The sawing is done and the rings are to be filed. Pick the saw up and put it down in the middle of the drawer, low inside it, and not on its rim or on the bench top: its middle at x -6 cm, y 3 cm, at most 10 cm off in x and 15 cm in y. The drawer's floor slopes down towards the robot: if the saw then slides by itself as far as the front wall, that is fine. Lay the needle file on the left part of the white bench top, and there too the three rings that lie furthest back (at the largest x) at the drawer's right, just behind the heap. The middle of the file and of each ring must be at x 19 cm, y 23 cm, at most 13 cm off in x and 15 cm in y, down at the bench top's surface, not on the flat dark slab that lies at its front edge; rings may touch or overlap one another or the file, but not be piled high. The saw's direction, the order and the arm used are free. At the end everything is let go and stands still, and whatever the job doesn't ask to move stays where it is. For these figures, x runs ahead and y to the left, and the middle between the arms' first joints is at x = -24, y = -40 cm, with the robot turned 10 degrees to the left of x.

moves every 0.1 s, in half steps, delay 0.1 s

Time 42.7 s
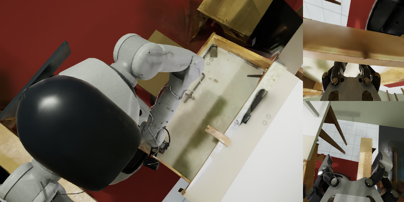C578 R516770157572556459452498413121e408765219 L519840266517597483410522536025e542746340

hold
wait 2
L500502500500500500495
L500502500500500500495
L498502501500500500495
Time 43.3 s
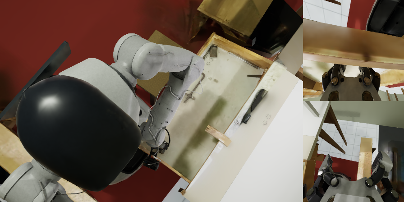C578 R516770157572556459452498413121e408765219 L519840266517597483410523536023e542746340

L498502501500500500495
L498502501501500502495
L497502503501500502495
L497502503500500500495
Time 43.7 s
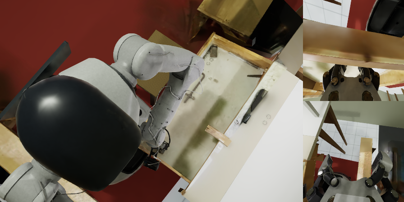C578 R516770157572556459452498413121e408765219 L519840266517597483410523536018e542746340

L499502503500500500495
L497502503501500502495
L497496503501498502509
L496490506
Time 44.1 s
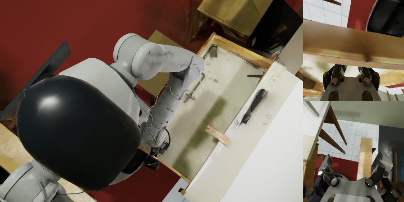C578 R516770157572556459452498413121e408765219 L519840266517597483409522536017e542745341

L504478518
L513470529
L514474527
L510478516
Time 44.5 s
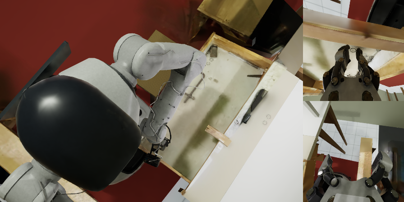C578 R516770157572556459452498413121e408765219 L520836271517597483409522536017e543743344

L504488505
L502494499
hold
hold
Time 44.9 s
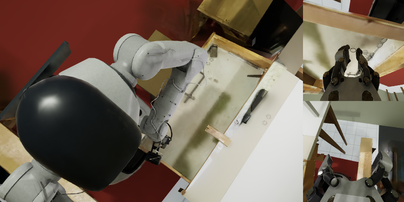C578 R516770157572556459452498413121e408765219 L521834272517597483409522536017e544741346

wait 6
L511478502
L522458503500498500500
L542426499499496498500
L551404500501494497500
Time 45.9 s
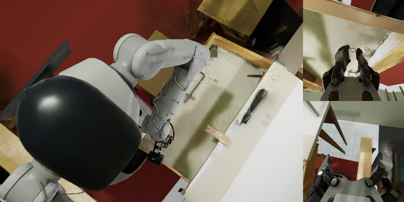C578 R516770157572556459452498413121e408765219 L524828272517597484409522535017e547738348

L563386498499494496500
L570380498499494498500
L583382499499494498500
L593388498498492494500
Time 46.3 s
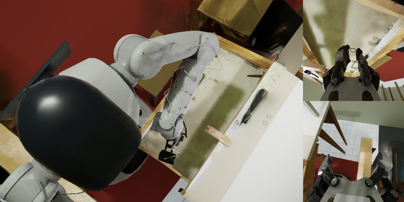C578 R516770157572556459452498413121e408765219 L536807274517598487407521530017e553728353

L608404503498492494500
L617416506499492496500
L634436511501490496500
L643452512500490494500
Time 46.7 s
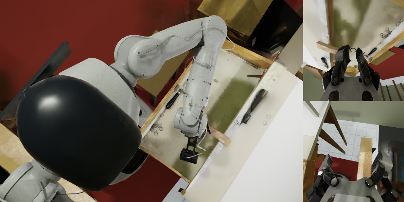C578 R516770157572556459452498413121e408765219 L556789275519597488406521526017e556716358

L646474515501488496500
L645488517501488497500
L645498519503490497500
L644502520503490497500
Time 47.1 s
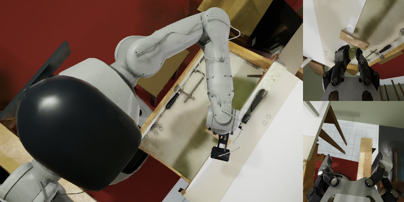C578 R516770157572556459452498413121e408765219 L587784278522597490405523520017e558710359

L640506517501490497500
L643506518501490497500
L631522520502490499500
L618538521500492500500
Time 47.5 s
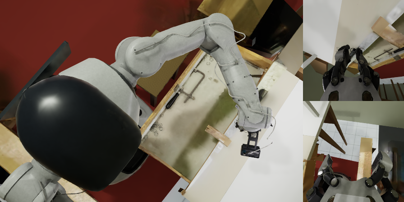C578 R516770157572556459452498413121e408765219 L615786281524597492404525515017e561711353

L587552517
L564556519
L537548514
L524536513
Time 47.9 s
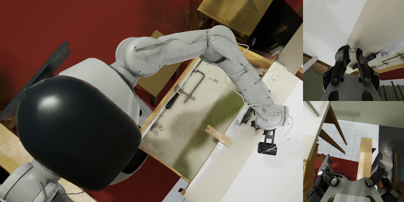C578 R516770157572556459452498413121e408765219 L628794284524597492404525513017e562714346

L510520505
L501510504
L499504503
L499502503
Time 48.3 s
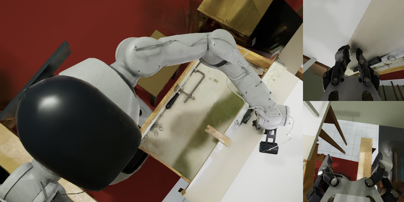C578 R516770157572556459452498413121e408765219 L630798285523597492404524513017e562716343

L499502503
L499502503
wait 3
L501502502502498499514
L501504502502498499507
L488484496
L475462494
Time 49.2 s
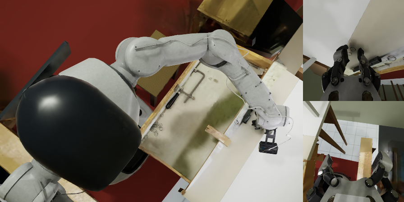C578 R516770157572556459452498413121e408765219 L630797285524597494404524512026e562715344

L450438510497502499500
L433428531
L425454574498502501500
L425484602496504501500
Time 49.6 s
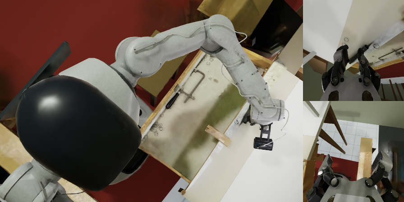C578 R516770157572556459452498413121e408765219 L617785291524597491404524513025e558707359

L427504625
L425508626499504503500
L423510626
L423508628501502504500
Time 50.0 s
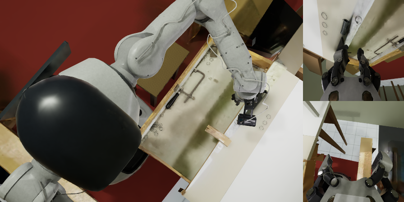C578 R516770157572556459452498413121e408765219 L603786316523597488404524514025e546691378

L427516627501502504500
L432524629499502503500
L441548628499502503495e467426504
L451566627501502504495e491454493
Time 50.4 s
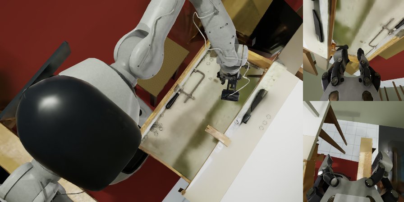C578 R516770157572556459452498413121e408765219 L592790336522596485404524516024e536677385

L465588619502502506495
L480600609
L490614595501500504500
L496620587499502504500
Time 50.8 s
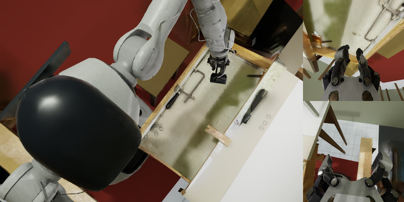C578 R516770157572556459452498413121e408765219 L586810360519597484404522518020e538680383

L504622564
L510622550
L510606522
L512588510
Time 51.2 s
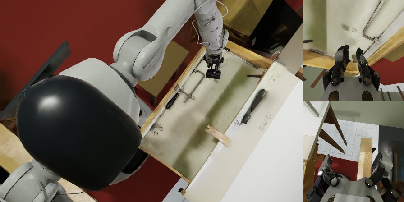C578 R516770157572556459452498413121e408765219 L588833369517597483404520519020e543697380

L511560500
L508542499
L507520502
L503506501
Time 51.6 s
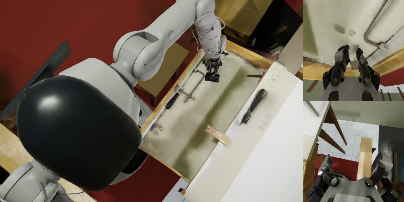C578 R516770157572556459452498413121e408765219 L589843368517597483404521519020e545707377

hold
hold
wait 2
L486498484499508498500
L471494468501516497500
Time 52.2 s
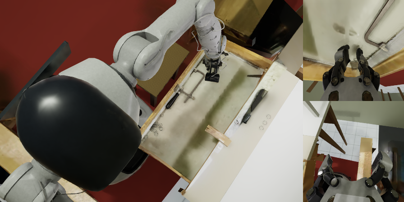C578 R516770157572556459452498413121e408765219 L589842368518597483404521520020e545707377

L445490443503524497500
L433486427505530496500
L423492411503534497500
L425498410502534495500
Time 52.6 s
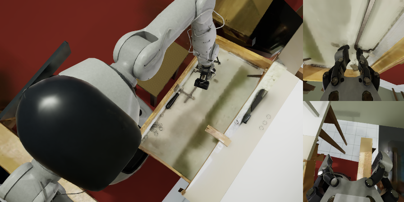C578 R516770157572556459452498413121e408765219 L577840356518597484412523541020e544703379

L436506423501528497500
L446508435502524499500
L466506453501516497500
L474504465500510500500
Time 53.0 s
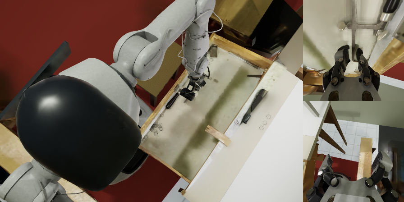C578 R516770157572556459452498413121e408765219 L566842343517597483421524556020e544704378

L487502483
L495502493
hold
hold
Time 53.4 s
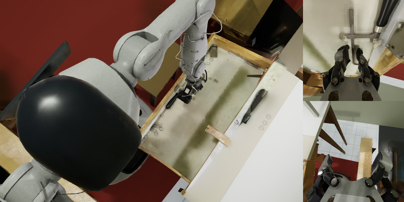C578 R516770157572556459452498413121e408765219 L565842341517597482422524558020e545705378

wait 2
L503506497
L503514497
L503514497
L504510499
L502504499500500500481
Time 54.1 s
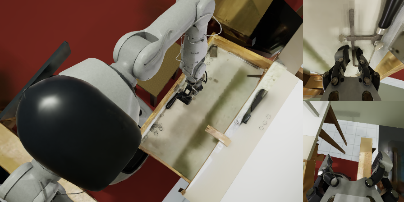C578 R516770157572556459452498413121e408765219 L565844341517597482422524558020e545707377

L500502500500500500481
L500500500500500500491
L500500500500500500493
L500500500500500500493
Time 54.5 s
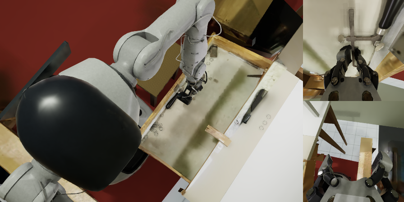C578 R516770157572556459452498413121e408765219 L565844341517597482422524558008e545707377

L500500500500500500493
L500496500
L500492500
L500488500
L502484499
L501488497
L503494497
